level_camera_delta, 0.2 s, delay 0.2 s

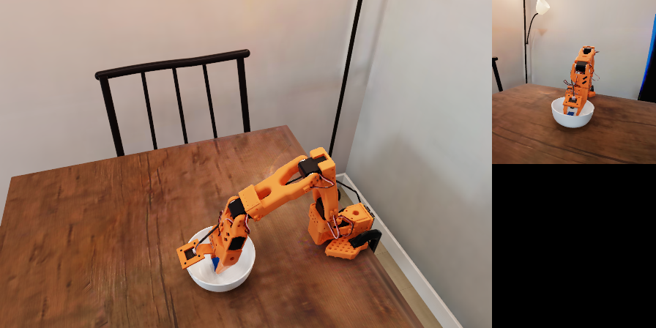R -58 623 407, -27 96 -7, 36 4 -93, 27. Camera 648, 0 67 74, 100 0 0

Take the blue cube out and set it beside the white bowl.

R500500500500501500473
